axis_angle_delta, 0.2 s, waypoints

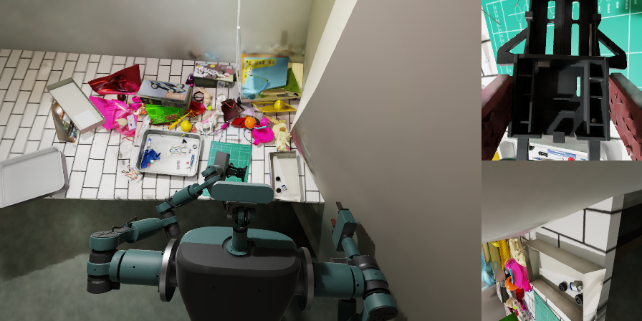R 249 -414 174, 76 0 -65, -65 0 -76, 86. L 414 78 171, 34 -15 -93, -92 15 -36, 44. Camera 46 1 1324, 34 1 -94, 6 -100 1

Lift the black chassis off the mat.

right position: 0.0 0.0 0.0; rotation: -0.04 -0.99 -0.13 0.1
left position: -1.2 0.3 0.5; rotation: 0.27 0.00 -0.96 10.9; gripper: 0.0
